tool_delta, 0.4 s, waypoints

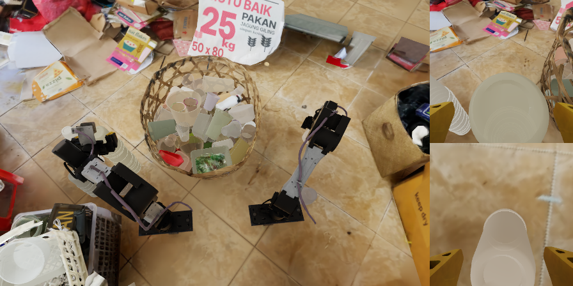R 505 1050 630, 21 91 35, 85 0 -52, 76. L -470 798 455, -12 42 90, 99 2 13, 93. Camera 1166, -1 88 47, 100 1 0

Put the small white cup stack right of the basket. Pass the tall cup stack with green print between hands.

R502500507499502501493 L483503513499496495495
